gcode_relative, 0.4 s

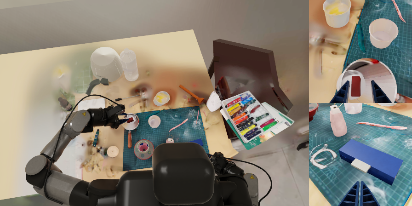R 210 -219 32, 60 65 -46, 74 -68 1, 2. L 411 190 117, 25 -70 -67, -94 -34 0, 28. Camera 19 37 1217, 39 -1 -92, -3 -100 -1

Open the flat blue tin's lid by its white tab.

T1 G91 G1 X17.0 Y18.1 Z-12.3 A0.6 B0.1 C-0.6 S1.5
